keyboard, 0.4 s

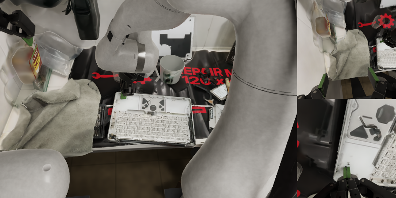R -62 662 573, -17 98 -5, 30 0 -95, 1. L -318 324 441, -3 90 43, 100 0 7, 87. Camera 694, 5 76 65, 100 -6 0

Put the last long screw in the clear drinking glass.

R> r14 x1
